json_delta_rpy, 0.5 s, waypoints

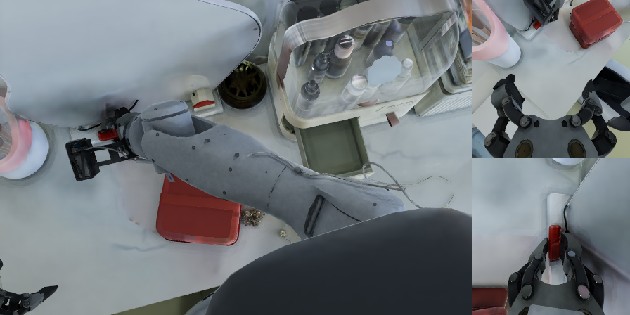R 489 206 27, 35 48 -81, 92 1 40, 21. L 278 370 153, 51 -57 -64, -74 -67 0, 119. Camera 190 41 1022, 19 -5 -98, -25 -97 0

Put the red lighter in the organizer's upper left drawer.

{"right": {"position": {"x": -1.9, "y": -1.6, "z": 3.4}, "grip": 0.00}, "left": {"position": {"x": -0.2, "y": 0.1, "z": -0.1}, "rotation": {"roll": 0.1, "pitch": 0.0, "yaw": -0.1}, "grip": 1.00}}
